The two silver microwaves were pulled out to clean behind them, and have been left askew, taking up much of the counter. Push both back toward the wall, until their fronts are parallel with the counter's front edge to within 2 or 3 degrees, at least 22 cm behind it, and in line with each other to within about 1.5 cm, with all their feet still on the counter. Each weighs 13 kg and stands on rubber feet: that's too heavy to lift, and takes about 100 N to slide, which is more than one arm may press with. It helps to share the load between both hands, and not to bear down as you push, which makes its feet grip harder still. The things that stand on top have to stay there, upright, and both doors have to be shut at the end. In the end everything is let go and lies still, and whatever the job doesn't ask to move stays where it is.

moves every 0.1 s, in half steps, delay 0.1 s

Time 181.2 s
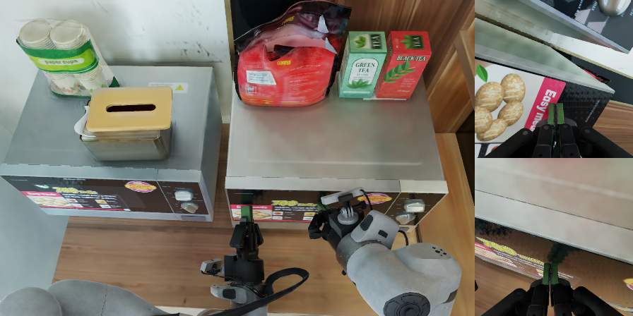C561 R540723343476563574595500531000e566636210 L497727345499466594458415469000e400684267

R510500490 L504500489
R508502491e504492492 L504500489
R505502491 L501500489
R502500490 L500500490
R501500489 L500500490
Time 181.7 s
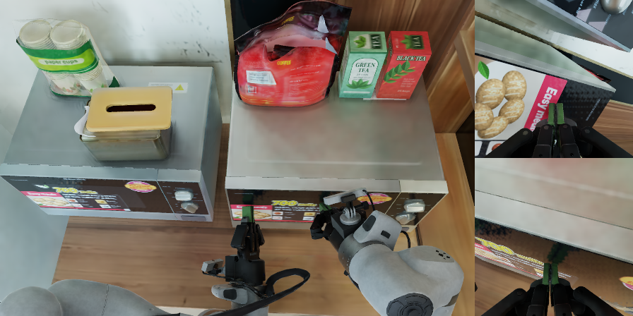C561 R541723343476563574595500531000e567635210 L498727345499466594457415469000e400684267

R501500489 L498500491
R501500489 L497500493
R501500492 L495500494
R499498493 L495500497
R500498497 L495498497
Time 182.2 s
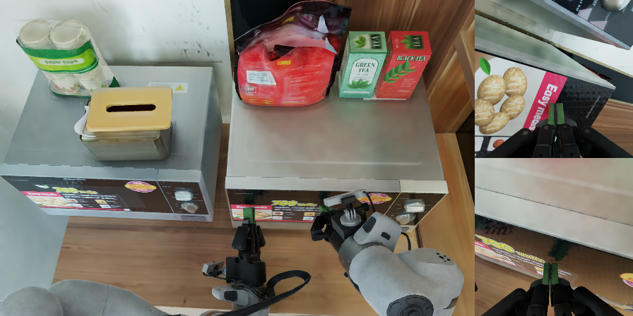C561 R542724342476563574595500531000e567635209 L499728344500467594457415470000e400684267

L496498498
L496498498
R495494522503502498500 L482494519506500501500
R493488542506502498500 L471488541510502502500
R499482557507504497500 L469486558510500502500
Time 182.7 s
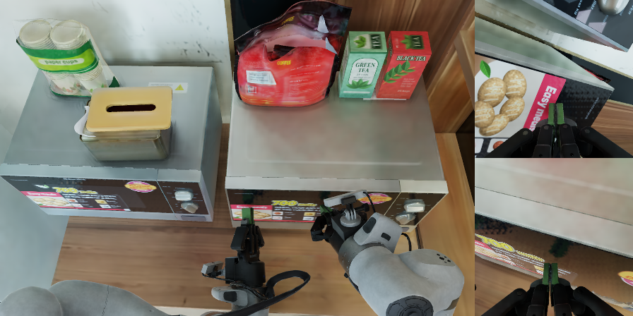C561 R542723342477563574595499530000e566634209 L497728345498466594458415469000e400684267

R508480568510506497500 L474484567511500501500
R515482573510508497500 L476482573510500500500
R521478581513508497500 L477482583510498500500
R523478587513510497500 L476480591510498500500
R525476592513510497500 L475480600510498500500
R526476597515512496500e511546540 L475480607510500500500
R527476601515512496500 L478478613510500500500
R530476602515512496500 L478478613510500500500
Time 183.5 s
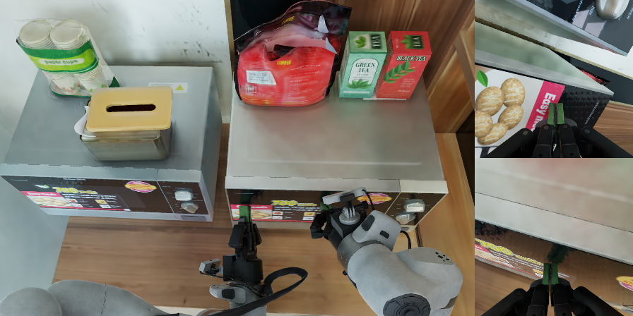C561 R542722343478563575596498529000e566634209 L496728346498466594459415468000e400684266

R534476601515512496500 L479480609510500500500
R531482583510508497500e512542537 L488482591508502501500e512482508
R521486565507504499500e503540536 L496484572507506499500e512480508
R523484567508502501500e497542541 L499484572507506499500
R516490549505498503500 L505486555506508498500e509480505
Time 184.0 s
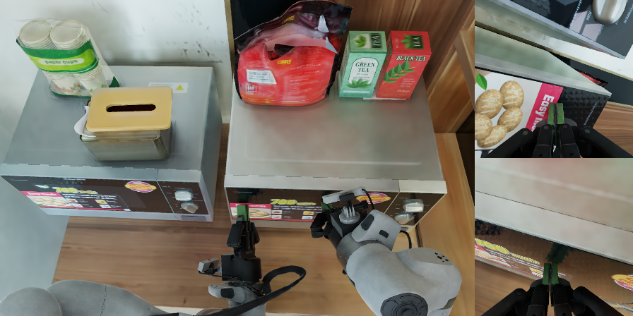C561 R543723344480563575596497528000e566634209 L495728346497465594460415467000e400684266

R512494537504498505500 L508488545504510499500
R505496529502498503500e503528526 L512488534503512498500e507478502
R503500523501498504500 L513488528503512498500
R506500523 L512490524503510498500
R505502516 L511490520502510499500
